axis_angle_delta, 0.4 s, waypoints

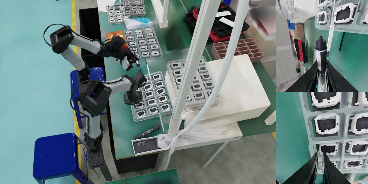R 276 -36 38, 15 2 -99, 98 -16 15, 15. L 348 236 103, 82 -10 -56, -57 -7 -82, 19. Camera 124 -696 1204, 13 53 -84, 97 -25 0

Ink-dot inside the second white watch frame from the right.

right position: 0.4 0.2 -0.9; rotation: -0.21 0.73 0.65 0.2; gripper: 1.5
left position: 0.0 0.0 0.0; rotation: 0.07 -0.28 -0.96 0.3; gripper: 0.0
